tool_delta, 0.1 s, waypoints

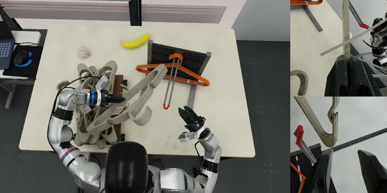R 146 778 264, -65 -37 67, 39 -91 -13, 34. L -88 815 319, 93 35 9, 32 -70 -64, 5. Camera 1102, 0 93 38, 100 0 0

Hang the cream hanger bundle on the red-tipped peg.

R550508530492521487501 L494522532475499499495
